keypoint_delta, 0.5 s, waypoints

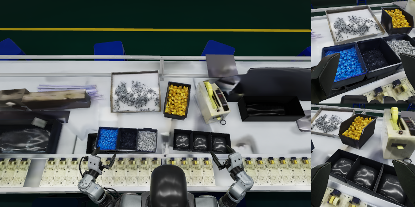R 328 894 218, -39 30 87, 92 6 39, 82. L -227 897 209, 36 26 90, 93 -4 -36, 82. Camera 1131, 1 88 47, 100 -1 0

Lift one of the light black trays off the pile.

R442519589520475527525511495
